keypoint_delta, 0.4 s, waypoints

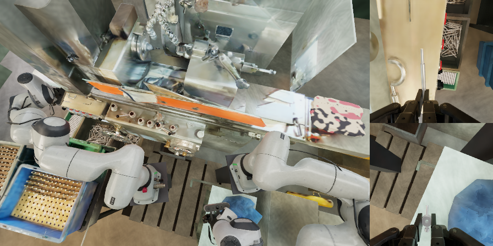R 140 1029 -181, -2 99 12, 99 0 13, 16. L -901 1023 535, -23 97 13, -19 8 -98, 5. Camera 1059, -2 94 33, 100 2 0

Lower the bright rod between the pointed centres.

R498501499515499502483500498 L497502500500499507498499497
